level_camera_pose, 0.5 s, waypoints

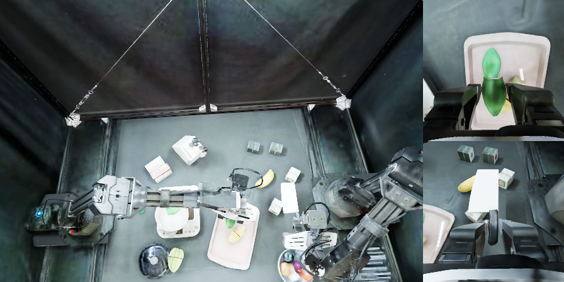R 266 895 124, -4 70 71, 100 2 4, 14. L 48 938 141, 2 100 -1, 97 -2 -26, 32. Camera 1009, -2 91 42, 100 2 0
R566724281496570571600502504014 L512734285502600499597498474032

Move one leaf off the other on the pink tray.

R566724281496570572600502504000 L506736268500600499596500473029
